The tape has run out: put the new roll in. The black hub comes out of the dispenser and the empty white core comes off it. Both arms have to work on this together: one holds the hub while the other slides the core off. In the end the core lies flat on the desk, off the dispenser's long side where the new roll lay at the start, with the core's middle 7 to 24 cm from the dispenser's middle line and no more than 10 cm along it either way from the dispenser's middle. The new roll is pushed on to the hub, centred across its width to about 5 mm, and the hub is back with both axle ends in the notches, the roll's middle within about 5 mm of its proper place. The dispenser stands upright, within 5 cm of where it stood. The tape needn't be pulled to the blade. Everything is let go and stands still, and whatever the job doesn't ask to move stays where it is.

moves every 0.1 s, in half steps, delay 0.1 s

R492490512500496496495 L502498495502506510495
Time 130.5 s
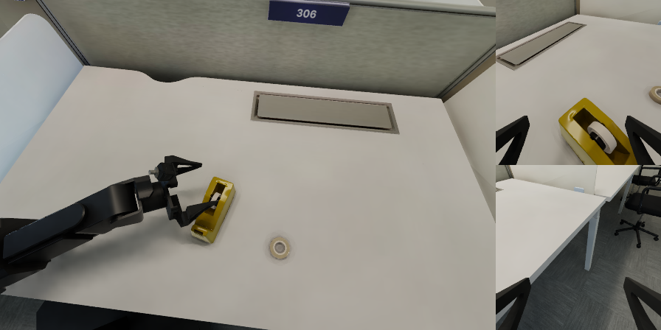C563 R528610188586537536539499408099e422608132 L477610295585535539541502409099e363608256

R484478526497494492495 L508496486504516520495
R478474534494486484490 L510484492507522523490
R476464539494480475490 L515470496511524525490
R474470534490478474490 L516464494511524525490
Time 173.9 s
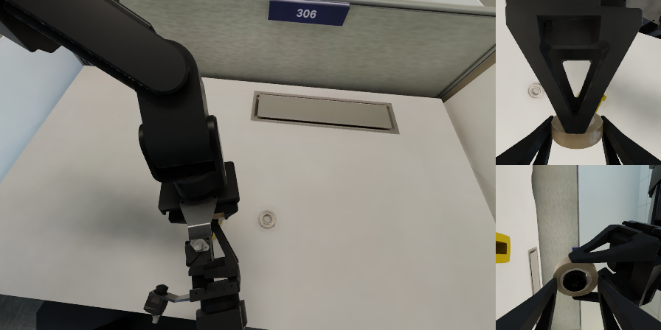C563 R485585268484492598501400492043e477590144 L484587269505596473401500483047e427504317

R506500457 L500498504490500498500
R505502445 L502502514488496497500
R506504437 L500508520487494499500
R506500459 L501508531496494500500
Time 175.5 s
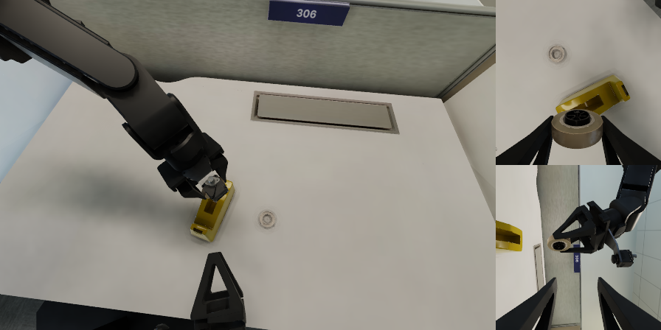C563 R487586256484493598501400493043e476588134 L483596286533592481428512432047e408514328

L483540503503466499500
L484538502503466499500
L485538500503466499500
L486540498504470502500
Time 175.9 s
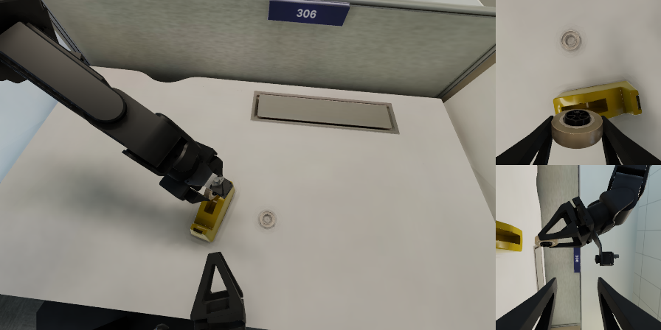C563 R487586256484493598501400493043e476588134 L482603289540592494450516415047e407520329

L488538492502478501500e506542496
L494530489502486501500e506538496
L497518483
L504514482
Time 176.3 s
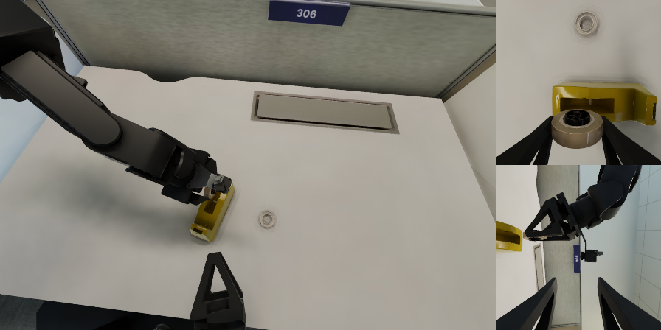C563 R487586256484493598501400493043e476588134 L480609291540592503465518408047e406527329

L504514486
L503520488
L501522492
L503524497502498501500
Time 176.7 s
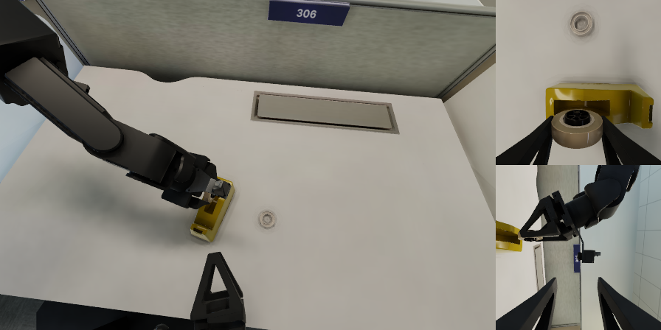C563 R487586256484493598501400493043e476588134 L480611289540592502464517408047e407528328

L503524497
L501518498
L505512502
L506510505
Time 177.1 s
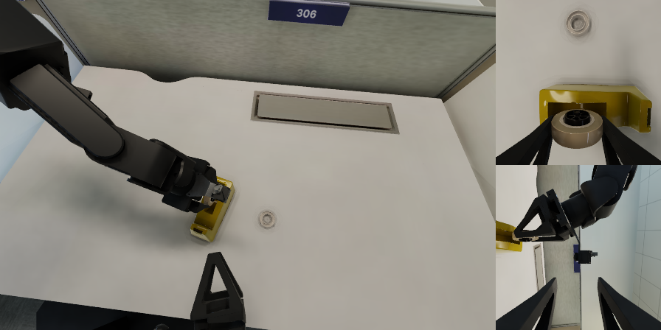C563 R487586256484493598501400493043e476588134 L479612288541591502465517408047e407530328

L506510505
L505510504
L506510505
L506508507
L501506507
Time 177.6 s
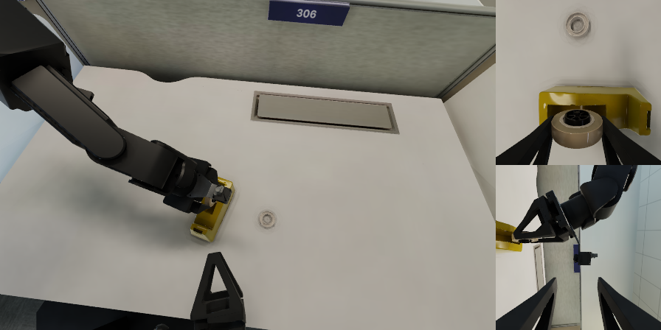C563 R487586256484493598501400493043e476588134 L480612288541591501465517408047e408530328

L500504504
hold
hold
hold
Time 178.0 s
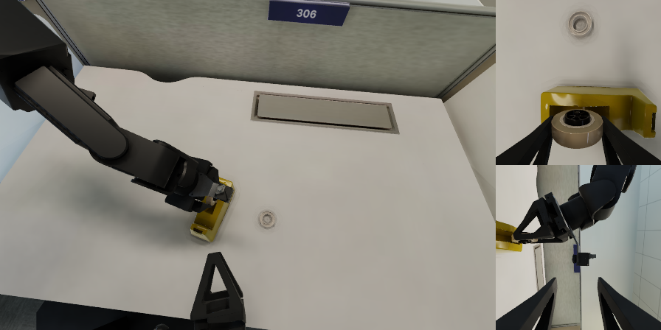C563 R487586256484493598501400493043e476588134 L481613288541591502465518408047e408530328

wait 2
L495504506
L491508511
L492508512
L493508510499500497500
L498508505
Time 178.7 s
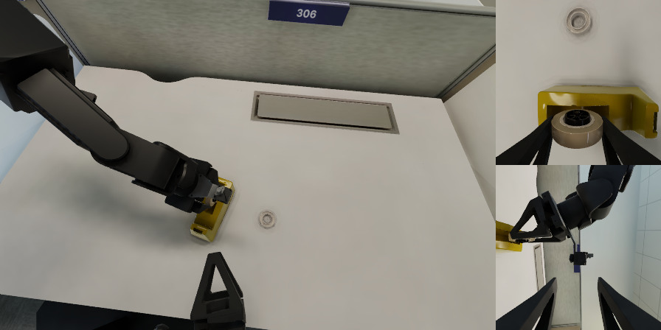C563 R487586256484493598501400493043e476588134 L480614288541591502464518408047e408531328

L495514506
L499514508
L497512512
L499510508
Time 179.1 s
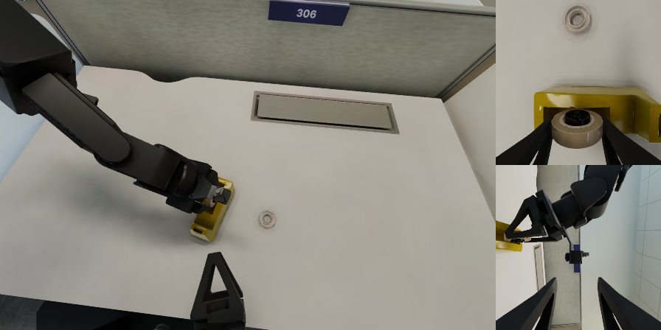C563 R487586256484493598501400493043e476588134 L480616288541591501464518408047e408532328

L500506504
hold
hold
hold
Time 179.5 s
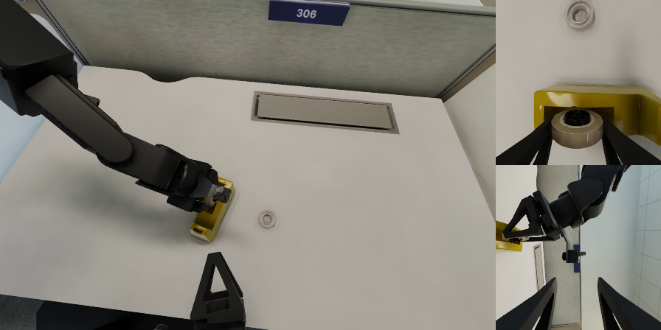C563 R487586256484493598501400493043e476588134 L480618289541591502465518408047e408532327

hold
L501500498
L499500497
L494500499
L491500500
L491504500
L491504500
L494508499500500504500
L498508499501500507500
L502510501503498508500
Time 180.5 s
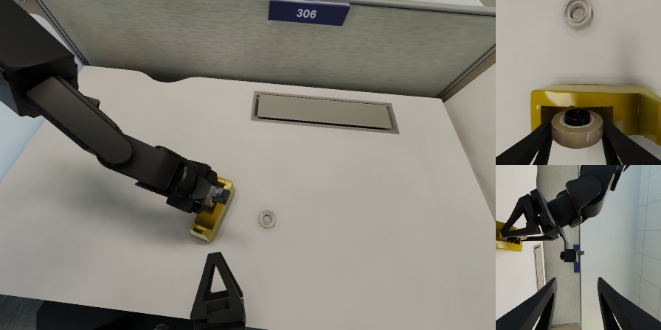C563 R487586256484493598501400493043e476588134 L479619289541591502465518408047e408533327

L506508501505498509500
L504508502503500508500
L503506503
L498506505
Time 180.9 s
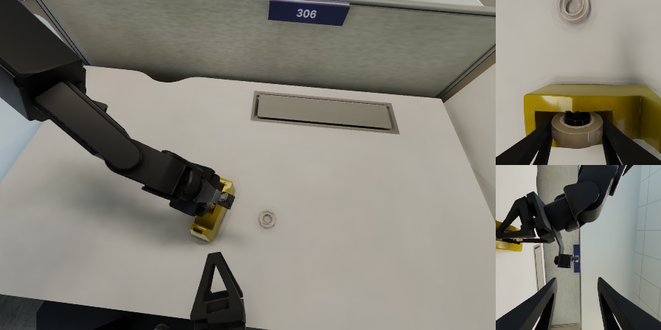C563 R487586256484493598501400493043e476588134 L480621289536593504463518409047e411533326

L499504506
L499504508
L498504505
L497504507
L497504507
L498504505
L499504506
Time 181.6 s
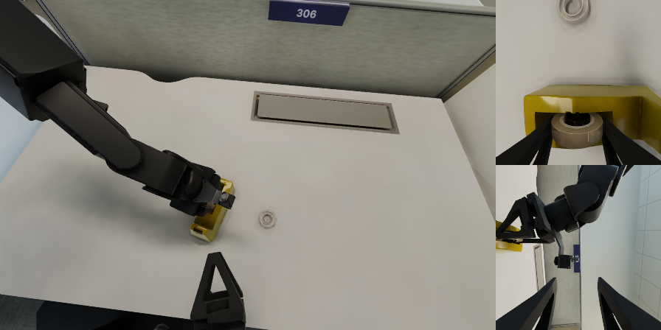C563 R487586256484493598501400493043e476588134 L480621288536593504463518409047e412533326

L498504505
L498504505
L498504505
L498504505
L498504505
L498504504
L498504504
L498506504
L498508505
L498508505501498503514
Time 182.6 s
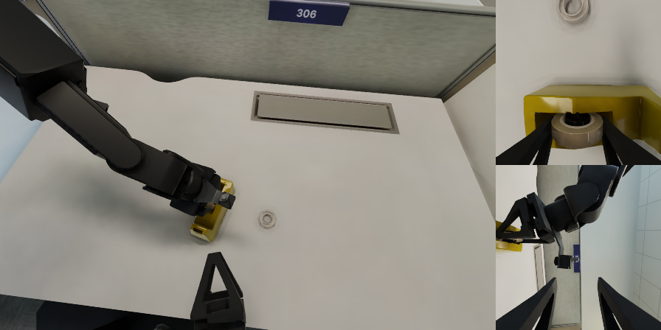C563 R487586256484493598501400493043e476588134 L480621289536593504463518409047e412533326

L498508505501498503505
L499504502
hold
hold
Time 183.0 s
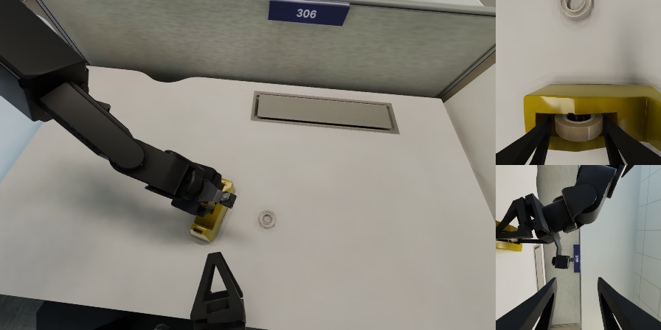C563 R487586256484493598501400493043e476588134 L480622289535594504463518409052e412533326

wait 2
L498490499
L496480498
L499462497500500500513
L502446495501502498513
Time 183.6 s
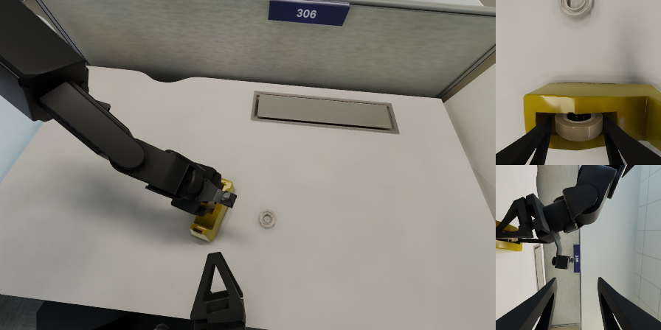C563 R487586256484493598501400493043e476588134 L480622290533594505464518408055e412533326

L502420490498504495518
L498406490498504495512
L501428492498504495506
L504460486496504494500e481490507
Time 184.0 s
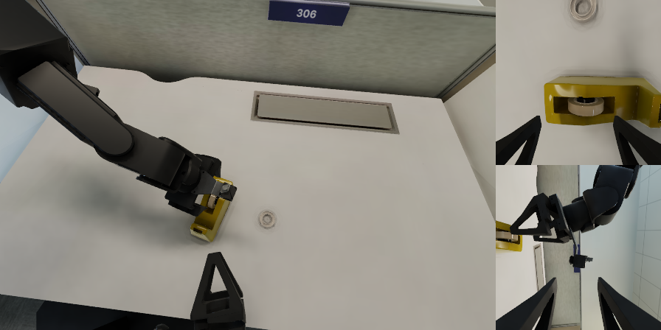C563 R487586256484493598501400493043e476588134 L479613291531595507464518408074e410528327

L498484486497504497500e487502505
L492490488
L493488490
L493486490
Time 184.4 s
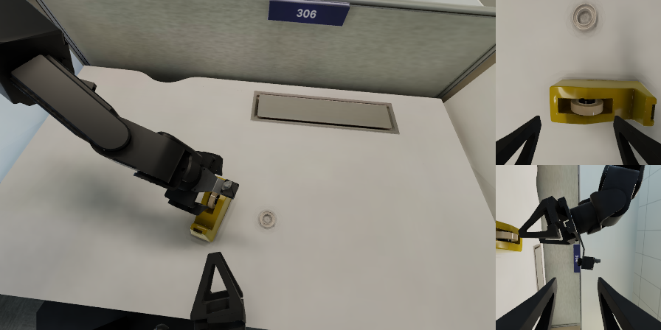C563 R487586256484493598501400493043e476588134 L480609290533594506464518408075e409527328

L496488494
L499492497
L500494500
L501496498
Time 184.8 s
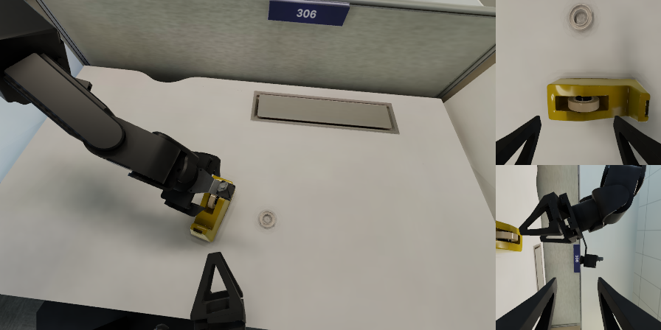C563 R487586256484493598501400493043e476588134 L479608289533594505463517409075e408527328

hold
hold
hold
hold
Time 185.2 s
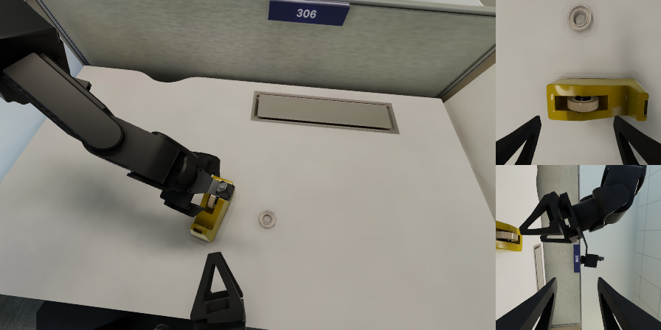C563 R487586256484493598501400493043e476588134 L479608289533594504463517409075e408527328

hold
hold
hold
hold
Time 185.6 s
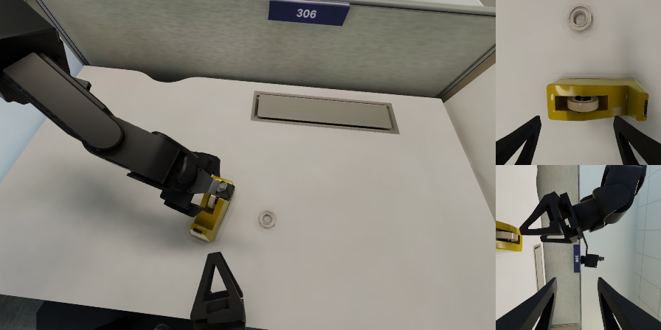C563 R487586256484493598501400493043e476588134 L479608289534594504463518409075e408527328

hold
hold
hold
hold
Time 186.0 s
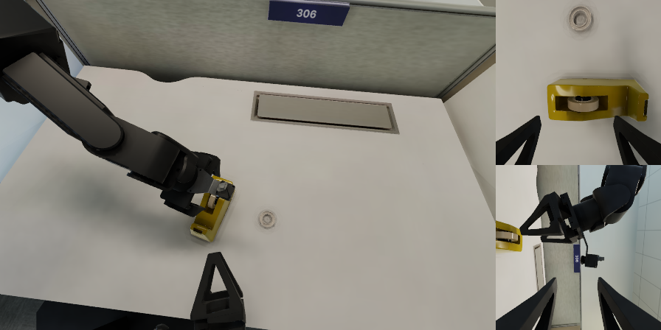C563 R487586256484493598501400493043e476588134 L479608289534594505463518409075e408527328

hold
